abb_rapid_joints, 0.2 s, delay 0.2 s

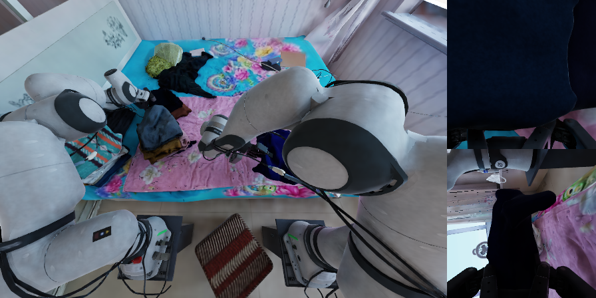R joints 38 39 7 -104 -31 70 -99, 349 -201 144, -30 -92 -25, 18 20 -96, 48. L joints 24 57 -9 -72 0 134 67, 741 562 14, 12 -10 -99, -75 -66 -3, 72. Camera 75 5 715, 48 3 -88, 3 -100 -2
T_ROB_R: MoveAbsJ [38.0,39.0,7.1,-103.9,-31.0,69.8,-98.7], vmax, fine, tool0;
T_ROB_R: g_MoveTo 48.0;
T_ROB_L: MoveAbsJ [24.2,57.4,-9.2,-72.3,0.3,134.2,67.3], vmax, fine, tool0;
T_ROB_L: g_MoveTo 72.5;

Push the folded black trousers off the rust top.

T_ROB_R: MoveAbsJ [41.0,37.6,8.9,-115.7,-40.1,79.1,-96.1], vmax, fine, tool0;
T_ROB_R: g_MoveTo 10.3;
T_ROB_L: MoveAbsJ [22.8,61.2,-11.4,-65.5,1.0,132.1,70.8], vmax, fine, tool0;
T_ROB_L: g_MoveTo 71.7;
